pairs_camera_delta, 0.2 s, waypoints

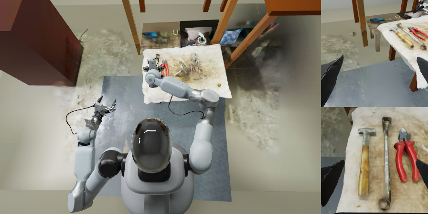R -51 -309 1276, -2 -45 89, 100 -4 0, 92. L -347 -64 1142, 28 -78 57, 96 28 -9, 92. Camera 1269, -1 -33 -94

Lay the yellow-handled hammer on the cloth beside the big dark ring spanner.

done
